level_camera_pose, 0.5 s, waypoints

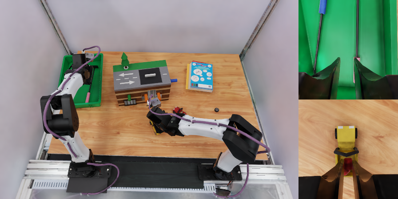R 41 905 378, -26 80 53, 90 0 43, 15. L -355 845 623, -20 75 63, 96 28 -2, 20. Camera 960, 0 86 51, 100 0 0
R510726344474580553590500543015 L411711406480575563596528498020

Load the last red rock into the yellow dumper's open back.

R510726344474580553590500543030 L411711406480575563596528498028
